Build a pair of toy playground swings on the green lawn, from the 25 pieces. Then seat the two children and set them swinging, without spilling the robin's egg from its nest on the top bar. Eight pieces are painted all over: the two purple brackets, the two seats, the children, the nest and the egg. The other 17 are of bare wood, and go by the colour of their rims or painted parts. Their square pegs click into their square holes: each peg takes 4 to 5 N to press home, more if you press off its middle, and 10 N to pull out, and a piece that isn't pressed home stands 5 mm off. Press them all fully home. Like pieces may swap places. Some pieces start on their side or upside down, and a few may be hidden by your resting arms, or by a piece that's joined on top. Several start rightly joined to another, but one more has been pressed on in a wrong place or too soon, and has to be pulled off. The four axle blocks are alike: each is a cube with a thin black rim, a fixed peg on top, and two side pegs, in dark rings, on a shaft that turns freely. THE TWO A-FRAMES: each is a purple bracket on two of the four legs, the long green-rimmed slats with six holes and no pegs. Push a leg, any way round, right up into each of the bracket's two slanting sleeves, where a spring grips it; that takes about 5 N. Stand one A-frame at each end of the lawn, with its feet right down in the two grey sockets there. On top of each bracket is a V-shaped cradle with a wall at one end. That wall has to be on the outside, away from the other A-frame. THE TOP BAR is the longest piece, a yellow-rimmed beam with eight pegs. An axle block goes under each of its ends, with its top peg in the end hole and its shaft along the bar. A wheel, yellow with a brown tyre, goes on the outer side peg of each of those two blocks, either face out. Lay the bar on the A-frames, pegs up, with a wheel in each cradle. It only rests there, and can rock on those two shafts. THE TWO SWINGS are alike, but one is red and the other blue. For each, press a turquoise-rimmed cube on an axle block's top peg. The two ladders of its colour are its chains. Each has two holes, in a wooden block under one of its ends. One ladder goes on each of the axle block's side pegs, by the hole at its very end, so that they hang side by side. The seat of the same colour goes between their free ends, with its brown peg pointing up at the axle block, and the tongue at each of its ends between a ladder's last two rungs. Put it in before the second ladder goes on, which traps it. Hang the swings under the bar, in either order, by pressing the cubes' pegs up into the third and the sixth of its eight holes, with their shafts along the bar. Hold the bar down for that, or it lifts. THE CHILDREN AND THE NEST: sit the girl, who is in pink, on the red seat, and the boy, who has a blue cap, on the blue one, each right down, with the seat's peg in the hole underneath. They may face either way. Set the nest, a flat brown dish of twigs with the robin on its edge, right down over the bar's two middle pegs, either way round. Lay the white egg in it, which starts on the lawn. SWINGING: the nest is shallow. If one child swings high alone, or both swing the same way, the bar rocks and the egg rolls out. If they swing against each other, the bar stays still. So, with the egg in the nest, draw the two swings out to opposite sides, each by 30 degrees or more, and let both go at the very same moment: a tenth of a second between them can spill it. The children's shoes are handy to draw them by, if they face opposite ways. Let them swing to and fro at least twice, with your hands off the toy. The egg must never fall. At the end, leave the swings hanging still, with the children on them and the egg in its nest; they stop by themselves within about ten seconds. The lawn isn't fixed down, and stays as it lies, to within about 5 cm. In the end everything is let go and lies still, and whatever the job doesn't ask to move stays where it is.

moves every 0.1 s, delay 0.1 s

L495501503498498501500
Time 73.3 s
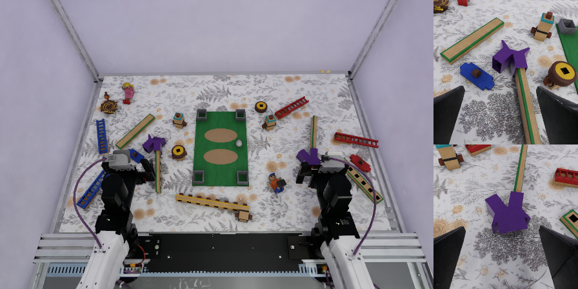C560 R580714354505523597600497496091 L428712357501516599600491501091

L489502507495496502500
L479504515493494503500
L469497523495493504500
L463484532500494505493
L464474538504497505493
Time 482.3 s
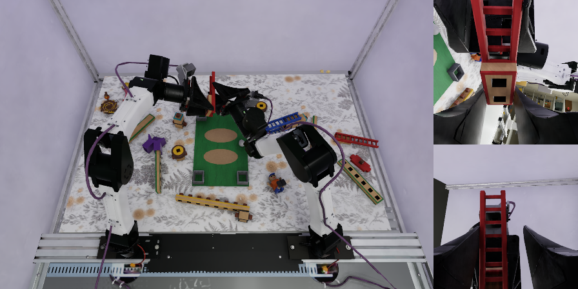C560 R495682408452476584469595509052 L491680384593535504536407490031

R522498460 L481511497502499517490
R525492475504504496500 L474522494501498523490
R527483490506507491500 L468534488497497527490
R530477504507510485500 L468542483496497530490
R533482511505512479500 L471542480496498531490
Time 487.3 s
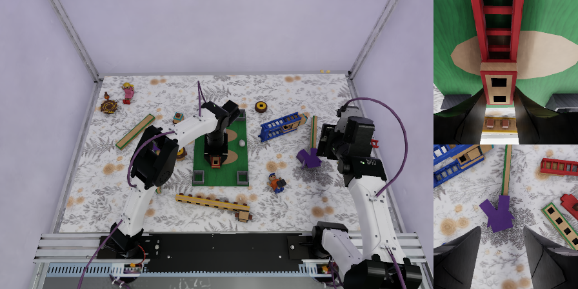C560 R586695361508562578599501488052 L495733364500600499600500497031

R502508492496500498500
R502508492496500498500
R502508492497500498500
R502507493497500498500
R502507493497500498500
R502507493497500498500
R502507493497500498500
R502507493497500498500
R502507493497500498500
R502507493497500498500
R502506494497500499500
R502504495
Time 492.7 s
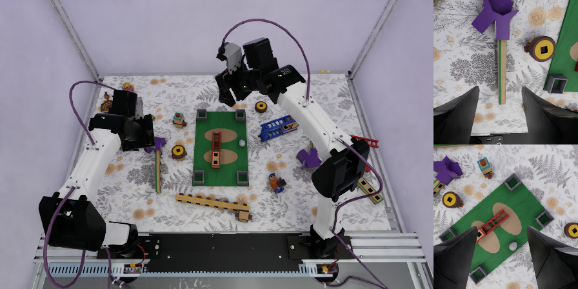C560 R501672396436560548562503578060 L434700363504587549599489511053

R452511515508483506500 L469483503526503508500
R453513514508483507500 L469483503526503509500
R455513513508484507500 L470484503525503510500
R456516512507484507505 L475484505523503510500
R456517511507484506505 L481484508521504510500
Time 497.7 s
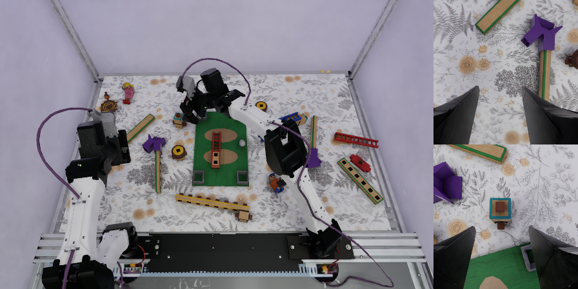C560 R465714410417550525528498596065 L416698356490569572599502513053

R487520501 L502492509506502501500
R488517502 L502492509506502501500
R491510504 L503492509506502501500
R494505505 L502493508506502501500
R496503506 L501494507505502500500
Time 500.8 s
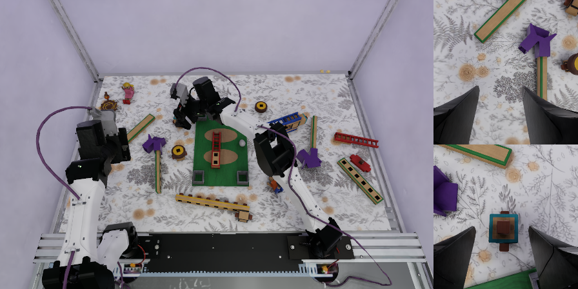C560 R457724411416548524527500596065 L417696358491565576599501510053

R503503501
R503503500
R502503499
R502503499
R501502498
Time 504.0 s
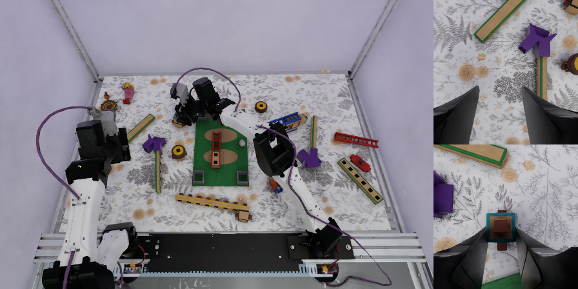C560 R457724412416548526530499595031 L417696358491565576599501510053

R503487497
R503475497500499497490
R504463496501499496490
R505457493506496491490
R506456491513494487490
R510464485517491483490
R514473479518489480490
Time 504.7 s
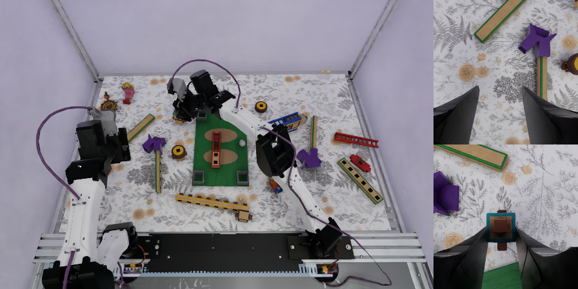C560 R458716410421555526526492596031 L417696358491565576599501510053

R518473476519488479490
R521466477521488480490
R523464477522487481490
R523465477522486482490
R523469477521485482490
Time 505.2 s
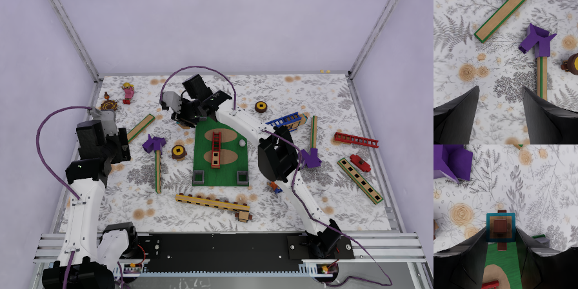C560 R464714399433569526507471596031 L417696358491565576599501510053

R522473477520485481490
R522476477519485481490
R523478476519484481490
R524478475518484481490
R524477475518483481490
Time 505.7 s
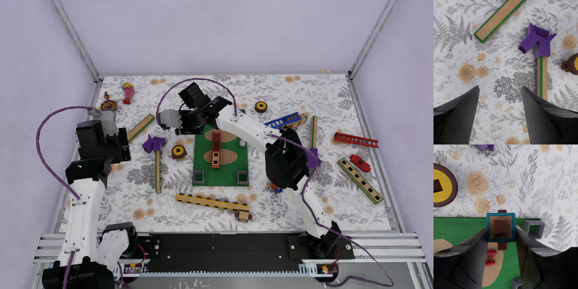C560 R470712389446579527481457588031 L417696358491565576599501510053

R523476477518483482490
R523478476517483482490
R523480476517482481490
R523481477516482481490
R523482477515482481490
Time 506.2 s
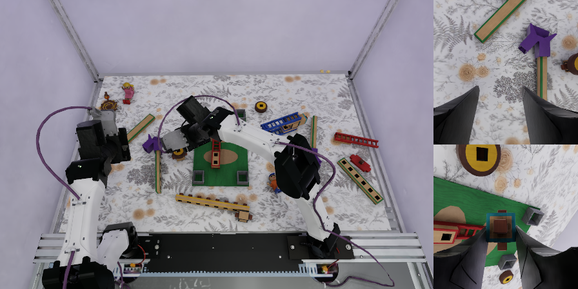C560 R477710378458585530454451574031 L417696358491565576599501510053

R524483478515482481490
R524484478514482481490
R524485479514481480490
R523485480513481480490
R523487480513481480490
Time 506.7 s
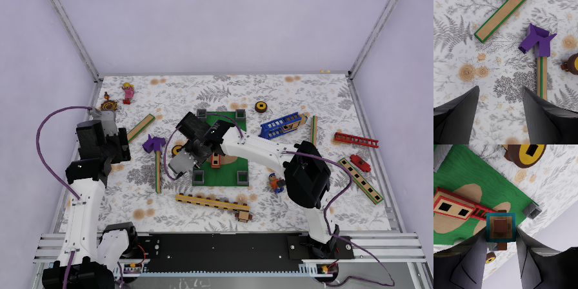C560 R483710369470589534429455554031 L417696358491565576599501510053

R523489481513481480490
R523489481512481479490
R521490483512481479490
R521490484512481479490
R521493486511481478490
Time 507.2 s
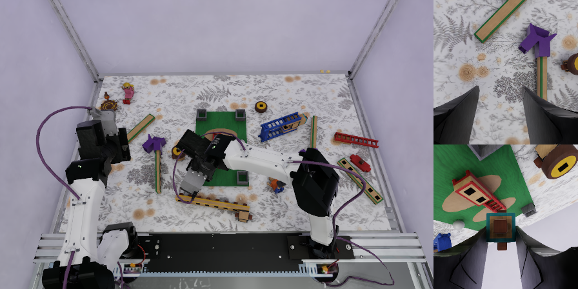C560 R488711360481590539411468531031 L417696358491565576599501510053

R521494487511480478490
R518496490511480478490
R518499492510480478490
R514502495510482479490
R512504499509484481490
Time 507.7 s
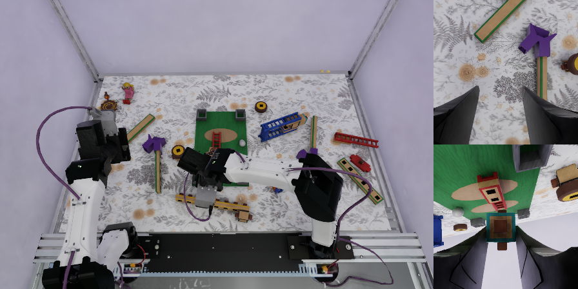C560 R492715354492590544401488507031 L417696358491565576599501510053

R509501501508488486490
R506502503506492491490
R504502504505495494490
R503504504504497496490
R503504504503497496490
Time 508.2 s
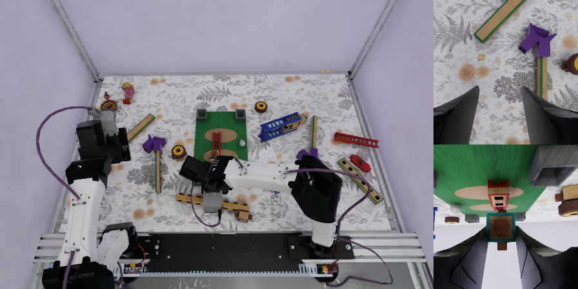C560 R493718354496588547400496498031 L417696358491565576599501510053

R503504503502498496490
R504505503502498496490
R504507502502498496490
R505509502502498495490
R505507502502499495490
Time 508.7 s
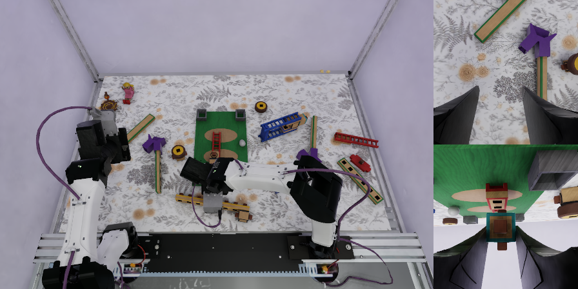C560 R493720354495588548400496498031 L417696358491565576599501510053

R504504503502499495490
R504502503502499495490
R505501502502499495490
R505501502501499495490
R505501502501499495490
R505501502501499495490
R505501502501499495490
R505501502501499495490
R505501502501499495490
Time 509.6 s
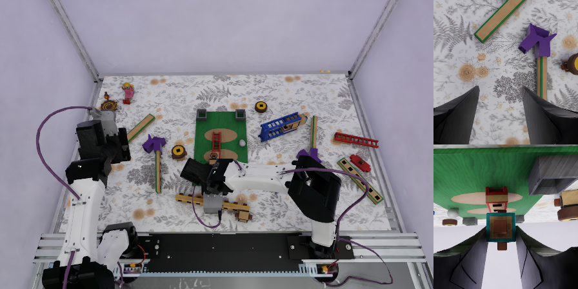C560 R493721354495587548400496497031 L417696358491565576599501510053

R504500501501499496490
R504499501501499497490
R503498501
R502498500
R502498500
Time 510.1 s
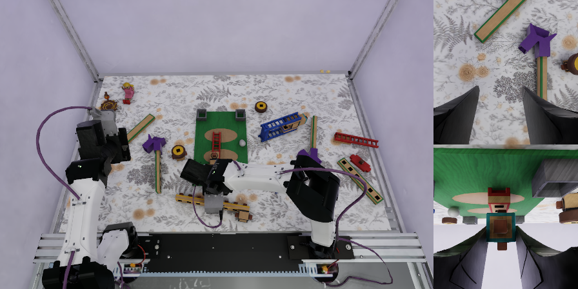C560 R493722355497587549400498496031 L417696358491565576599501510053

R502498500
R502498500
R502498500
R502498500
R501498500
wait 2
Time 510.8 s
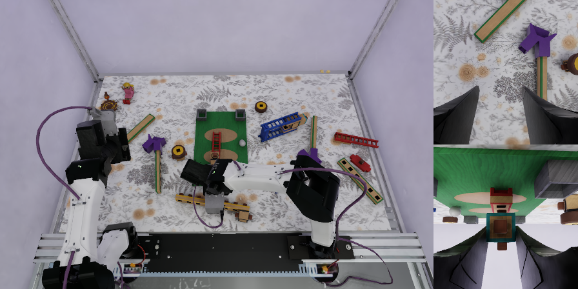C560 R494722355498587549400500496031 L417696358491565576599501510053

R499498500
hold
R499498501
R499500501500501501490
R499501501500503501490
R499503501500504501490
R499504502500505501490
R498502502500504501490
R497499502500504502490
R498498501500503502490
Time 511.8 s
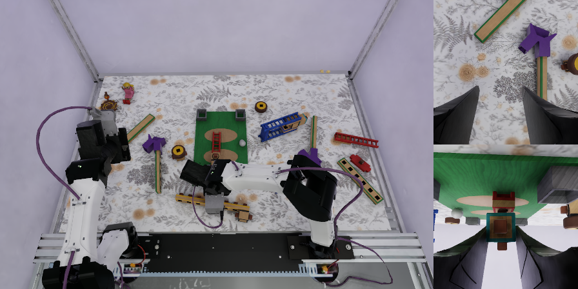C560 R495723355500587549400502498031 L417696358491565576599501510053

R498498501500503502490
R498499500500503502490
R498499501500503502490
R498499501500502502490
R497498501500502503490
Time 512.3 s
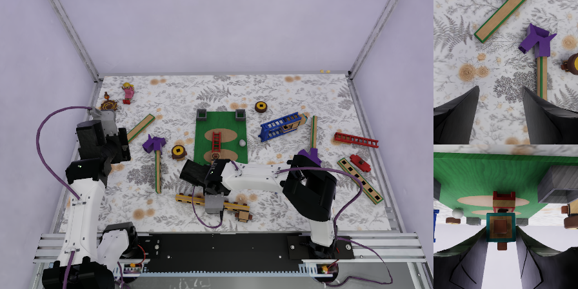C560 R495723355501587549400502498032 L417696358491565576599501510053

R497498501500502503490
R497498501500502502490
R497498501500502502490
R497498501500502503490
R497498501500502503490
R497499501500502503490
R497498501500502503490
R497499501500502502490
R497498501500502503490
R497498501500502503490
R497498501500502503490
R497498501500502503490
R497498501500502502490
R497498501500502502490
R497498501
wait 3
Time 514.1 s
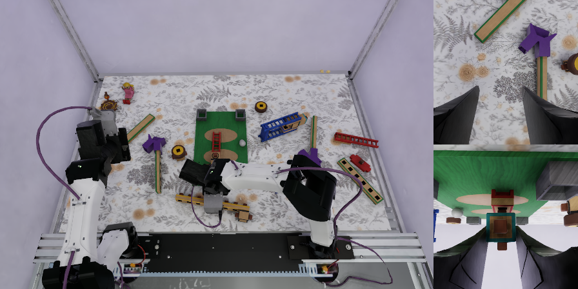C560 R494722355500587549400500499032 L417696358491565576599501510053

hold
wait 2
R500502500
R500503500
R500505500
R500505500500500499490
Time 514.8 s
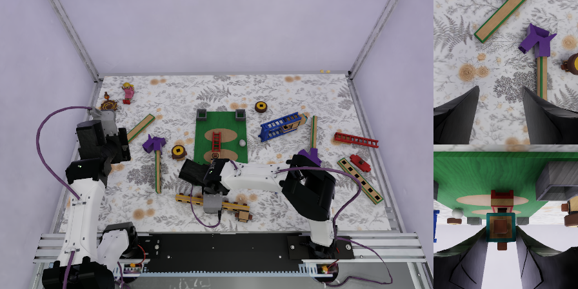C560 R494723355501587549400501500032 L417696358491565576599501510053

R500506500
R500506500499500499490
R501508500
R501510499498500498490
R501510498
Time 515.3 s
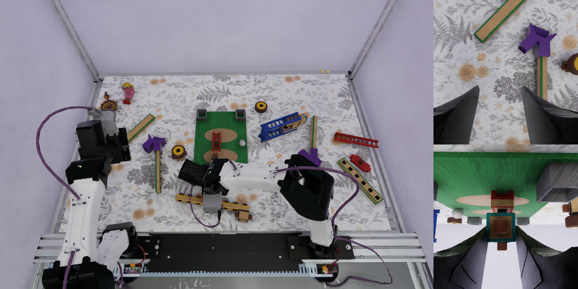C560 R494723356502587549400501501032 L417696358491565576599501510053

R501510498
R502508497
R502506497498499500490
R502506496
R502506496
R502506497
R502506497
R502506496
R502506497
R502506496
R502506496
R502506497
R502506497
R502506496
R502506497
R502506497
R502506496
R502506496
R502506497
R502506497
R502506497
R502506496
R502506496
R502506497
R502506497
R502506497
R502506496
R502506496
R502506496
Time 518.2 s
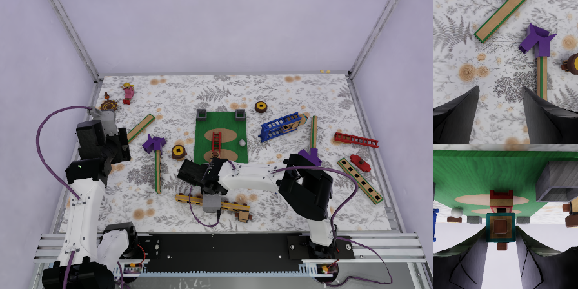C560 R494723356502586550400501501032 L417696358491565576599501510053

R502506496
R503506496497499499490
R501500498499499500490
R500494501500500500490
R498494498499507501490
R497494495498514502490
R496494496499514502490
R500500495499510501490
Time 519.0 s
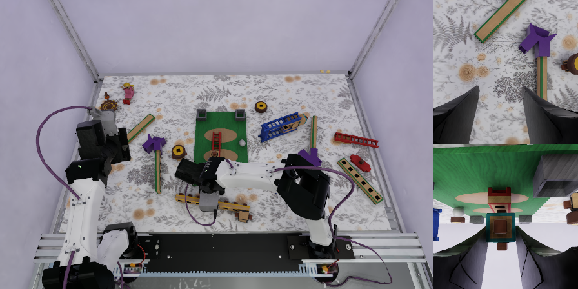C560 R491722356503587549400499509032 L417696358491565576599501510053

R505503496499505499490
R505502498500503499490
R503501499
R503501499
R503501499
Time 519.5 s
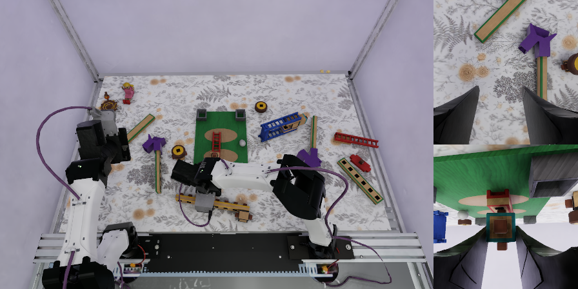C560 R492723355505587549401499513032 L417696358491565576599501510053

R503501500
R503501500
R503501499
R503501499
R503501499
R503501500
R503501499
R503501499
R503501499
R503501500
R503501499
R502501499
R502501499
R502501500
R502501500
R502501500
R502501500
R502501500
R502501500
R502501500
R502501500
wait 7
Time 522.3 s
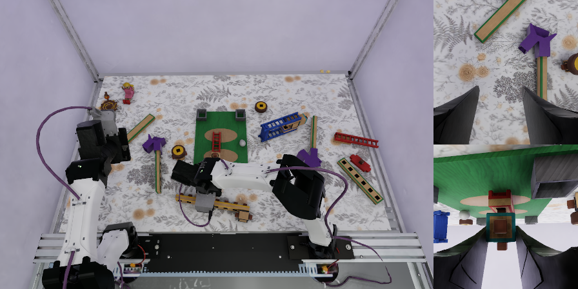C560 R493723355506587549401500513032 L417696358491565576599501510053

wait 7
R500500499
R500500498
R500500498
hold
hold
hold
hold
R501499502
R502499504500502500490
R502499504
R502499504
R500498504
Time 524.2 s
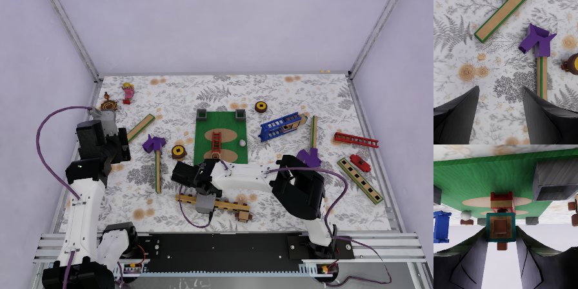C560 R493723355507587549401500514032 L417696358491565576599501510053

R500498504
R499498504
R499498504
R499498504
R499498503
R499498503
R499498504
R499498504
R499498504
R499498504
R499498504
R499498504
R499498503
R499498504
R499498504
R499498504
R499498504
R499498504
R498498503
R498498502
R498498502
R498498502
R498498502
R498498502
R498498502
R498498502
R498498501
hold
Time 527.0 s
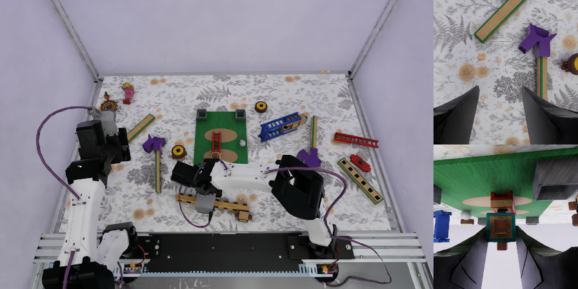C560 R493723355507587549401500514032 L417696358491565576599501510053

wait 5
R500502500
R500503500
R500504500500500499490
R501506500
R501506500
R501506500499500499490
R501507500
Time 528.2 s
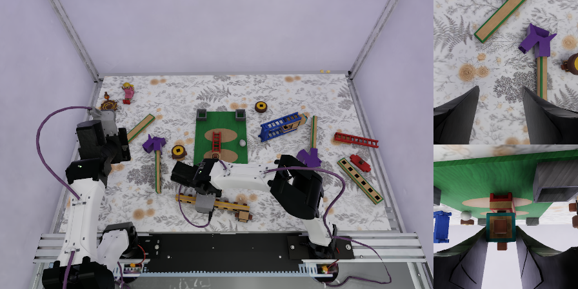C560 R493724355508587549401501514032 L417696358491565576599501510053

R501508500499500498490
R500506500
R500504500
R500503499
R500500499500500501490
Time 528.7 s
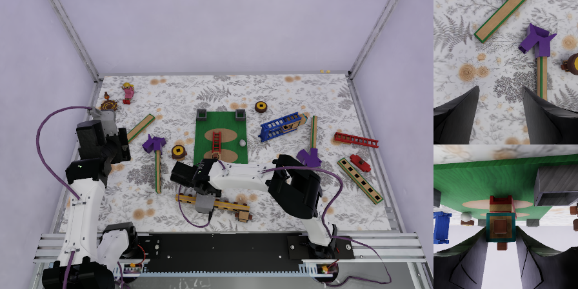C560 R493725355509587548401502514032 L417696358491565576599501510053

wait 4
R502508497498498501490
R504516495496497501490
R505519493495497500490
R505520491493497499490
R506519489492497497490
R507521488491497497490
R508523487490497496490
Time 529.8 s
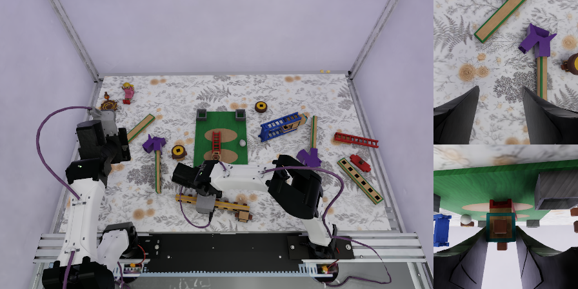C560 R493726355508587549401501514032 L417696358491565576599501510053

R509526485489497496490
R509527484488497495490
R510529483487497495490
R510529482485497495490
R511530481483497495490
R510531480485496496490
R509531479486496498490
R508532479488496496490
R508532479489496494490
R508532481487497492490
R509531483485497491490
R510531484485498492490
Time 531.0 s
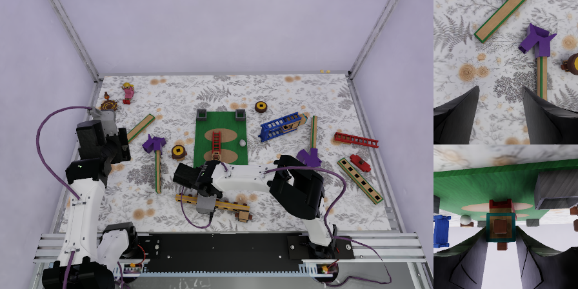C560 R493726355507586550401499514032 L417696358491565576599501510053

R510531482486497494490
R506521488491497497490
R503511494495498499490
R501501499499498500490
R499491504502498501490
R500495502
R500498500499498500490
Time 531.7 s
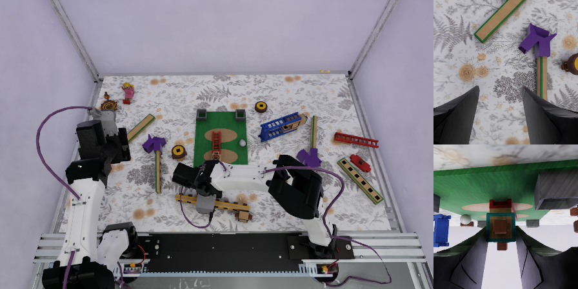C560 R493726355507587550401500514032 L417696358491565576599501510053

hold
R500498499
R500498499
R500498498
R500498499
R500498499
R500498499
R500498499
R500498498
R500498498
R500498498
R500498498
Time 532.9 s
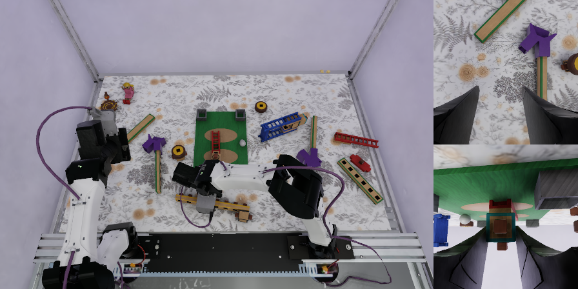C560 R493726356507587550401500514032 L417696358491565576599501510053

R500498498
R501499498
R501499498
R501499499
hold
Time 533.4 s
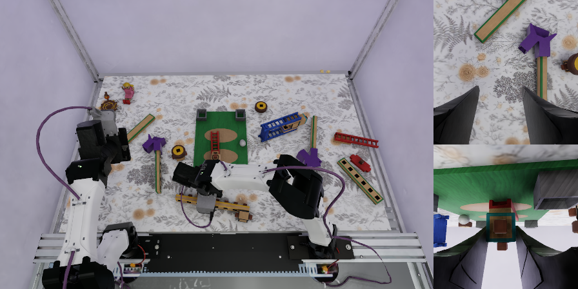C560 R493726355507587549401501512032 L417696358491565576599501510053

hold
hold
hold
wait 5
R501500500500496500490
R503500500500491500490
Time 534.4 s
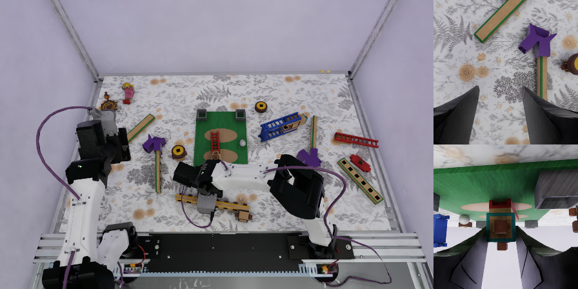C560 R494726355506587549401501512032 L417696358491565576599501510053

R503500500500487500490
R501500501500485501490
R495500502500488501490
R492501502500492502490
R490501502500495502490
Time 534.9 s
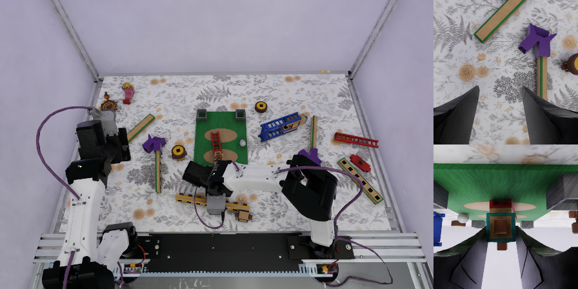C560 R497725355501588548400502499032 L417696358491565576599501510053

R492502501
R495501501
R496502501
R496501501
R496501501
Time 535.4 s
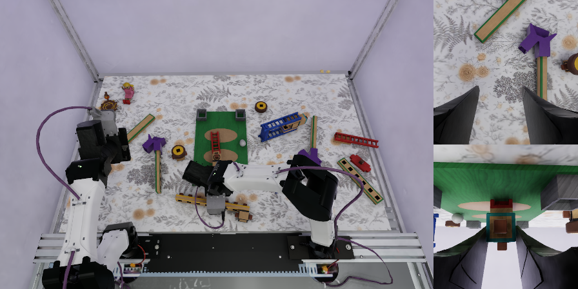C560 R495726355499587548400501497032 L417696358491565576599501510053

R497501501
R496501501
R497501501
R497501501
R496501501
R497501501
R497501501
R497501501
R496501501
R496501501
R497501501
R497501501
R497501501
R497501501
R497501501
R498501501
R498501501
R498501501
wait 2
R498501499501500500523
R497501498501500500523
